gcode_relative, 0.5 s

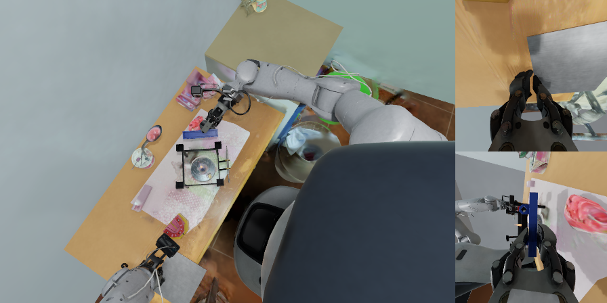R 421 -221 161, 23 95 -22, 17 -26 -95, 17. L 355 263 107, 1 -1 -100, -97 22 -1, 0. Camera 228 -7 972, 10 -22 -97, -90 -43 0

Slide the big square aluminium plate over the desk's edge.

T1 G91 G1 X-5.8 Y11.7 Z-5.9 A0.4 B0.0 C0.2 S0.0
T2 G91 G1 X0.8 Y0.1 Z0.2 A0.0 B-0.2 C-0.1 S0.0
